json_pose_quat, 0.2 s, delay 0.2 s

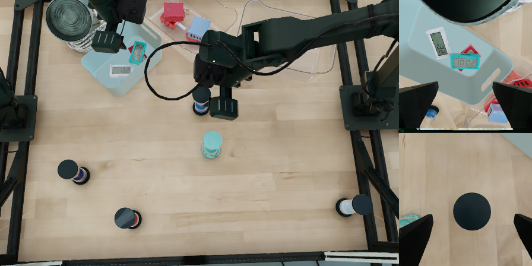R 18 -43 137, 3 47 -88, 100 -4 1, 79. L 179 154 129, -4 -20 -98, 97 -23 1, 76. Camera -308 -4 909, 27 -2 -96, -4 -100 1
{"right": {"position": [0.018, -0.043, 0.137], "rotation": [0.166, -0.700, -0.672, -0.178], "gripper": 0.079}, "left": {"position": [0.179, 0.154, 0.129], "rotation": [0.068, 0.780, 0.617, -0.080], "gripper": 0.076}}

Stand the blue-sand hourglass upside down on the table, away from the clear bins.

{"left": {"position": [0.179, 0.154, 0.135], "rotation": [0.068, 0.782, 0.615, -0.081]}}
